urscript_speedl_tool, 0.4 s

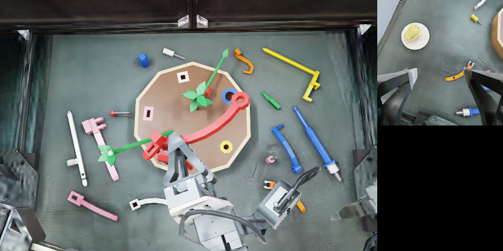R 250 501 -75, -47 86 -20, -38 0 92, 62. L -19 397 65, -26 28 93, -29 -94 20, 10. Camera 718, -1 98 22, 100 1 0

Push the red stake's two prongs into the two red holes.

speedl(in_tool([0.000, 0.000, 0.000, 0.00, 0.00, 0.00]), a=5) # right
rq_move(0) # right
speedl(in_tool([0.017, -0.113, 0.022, -0.26, -0.21, 0.32]), a=5) # left
rq_move(255) # left
